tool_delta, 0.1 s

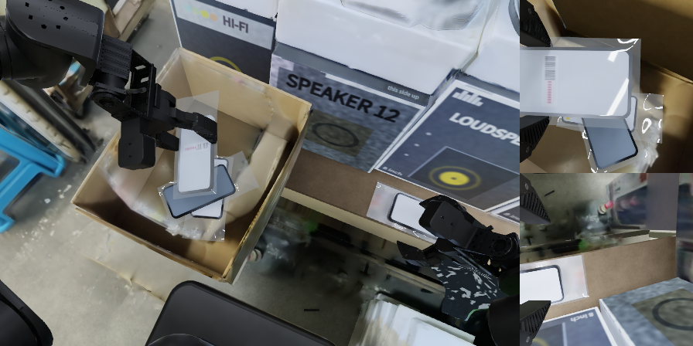R 323 762 157, -23 91 36, 54 -19 82, 90. L -128 669 308, 39 92 5, -92 39 0, 78. Camera 913, 0 94 34, 100 0 0

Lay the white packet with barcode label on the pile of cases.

R533481479498514506501 L502479471515498514483
